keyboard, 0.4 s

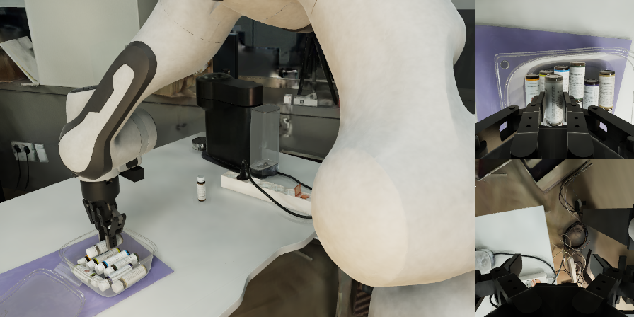R 448 161 1093, -1 100 2, 67 2 -74, 85. L -285 481 721, -1 100 -1, 76 0 -65, 21. Camera 555, 0 38 93, 100 0 0

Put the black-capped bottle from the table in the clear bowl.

L> f8 w2 k1 j1 x21
